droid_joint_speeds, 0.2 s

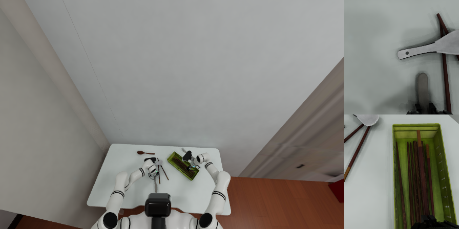R joints 55 83 -137 -51 88 58 -31, 458 -201 72, 18 21 -96, 77 -64 0, 4. L joints -65 -109 136 47 -56 -65 -60, 410 103 12, 18 2 -98, 15 -99 0, 15. Camera -73 -64 1306, 70 1 -72, 1 -100 0

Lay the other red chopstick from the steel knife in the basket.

[-0.04, 0.18, -0.02, 0.22, -0.02, -0.13, -0.14, 1.00, 0.00, 0.00, 0.00, 0.00, 0.00, 0.00, 0.00, 0.89]
